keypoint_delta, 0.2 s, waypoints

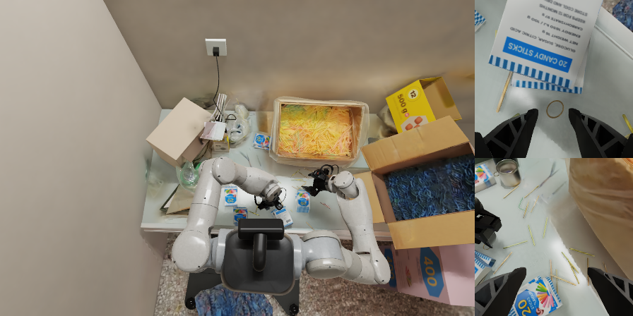R 336 1214 326, -46 84 29, 55 0 84, 69. L 169 1353 237, 15 97 -19, -77 0 -64, 34. Camera 1378, -1 94 35, 100 1 0

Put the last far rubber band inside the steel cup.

R501499500497501495501501503 L500504498496500497504500503
